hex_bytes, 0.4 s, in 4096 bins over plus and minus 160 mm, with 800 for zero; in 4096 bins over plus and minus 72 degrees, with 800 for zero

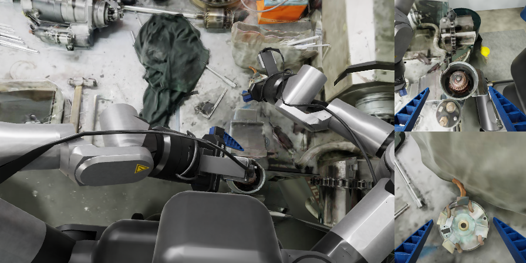R 201 965 327, -15 91 39, 94 0 35, 101. L 81 691 40, 72 68 -12, -16 1 -99, 100. Camera 983, 0 98 19, 100 0 0

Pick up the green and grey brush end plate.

8058067EE80080080065D80080080080080080000A
